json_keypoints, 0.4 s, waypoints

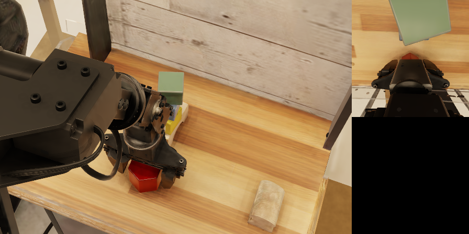R 239 11 28, 1 0 -100, 3 -100 0, 53. Camera -3 -122 640, 46 18 -87, 36 -93 0
{"arm": {"points": [237.4, 11.1, 147.8, 238.1, 47.8, 27.8, 240.0, -25.4, 27.8]}}

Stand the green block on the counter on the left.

{"arm": {"points": [237.7, 11.0, 156.6, 237.9, 48.8, 36.6, 240.6, -27.0, 36.7]}}
